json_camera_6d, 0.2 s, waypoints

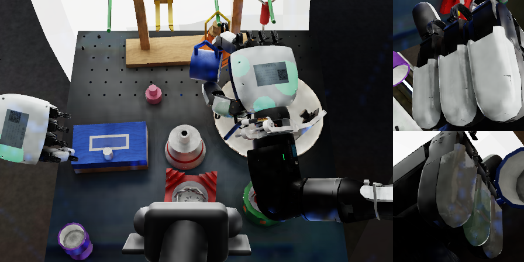R 29 -99 818, -68 -28 68, -18 96 22, 46, tips 21 103 77, 25 34 85, 22 75 6, 41 72 -3, 58 70 -12. L -251 24 843, 5 53 85, 99 10 -12, 74, tips 24 -120 80, 27 -24 89, 13 -78 8, 31 -76 -3, 47 -74 -14. Camera 859, -1 -48 -87
{"right": {"position": [0.029, -0.099, 0.818], "rotation": [0.714, -0.030, 0.699, -0.178, 0.958, 0.223], "gripper": 0.046, "thumb": [0.021, 0.103, 0.077], "index": [0.025, 0.034, 0.085], "middle": [0.022, 0.075, 0.006], "ring": [0.041, 0.072, -0.003], "little": [0.058, 0.070, -0.012]}, "left": {"position": [-0.251, 0.024, 0.843], "rotation": [0.151, -0.844, 0.515, 0.987, 0.103, -0.120], "gripper": 0.074, "thumb": [0.024, -0.120, 0.080], "index": [0.027, -0.024, 0.089], "middle": [0.013, -0.078, 0.008], "ring": [0.031, -0.076, -0.003], "little": [0.047, -0.074, -0.014]}}

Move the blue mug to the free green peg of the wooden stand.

{"right": {"position": [-0.011, -0.105, 0.832], "rotation": [0.731, -0.014, 0.683, -0.199, 0.952, 0.233], "gripper": 0.031, "thumb": [0.021, 0.103, 0.077], "index": [0.025, 0.034, 0.085], "middle": [0.022, 0.075, 0.006], "ring": [0.041, 0.072, -0.003], "little": [0.058, 0.070, -0.012]}, "left": {"position": [-0.251, 0.024, 0.843], "rotation": [0.151, -0.844, 0.515, 0.987, 0.103, -0.120], "gripper": 0.080, "thumb": [0.024, -0.120, 0.080], "index": [0.027, -0.024, 0.089], "middle": [0.013, -0.078, 0.008], "ring": [0.031, -0.076, -0.003], "little": [0.047, -0.074, -0.014]}}
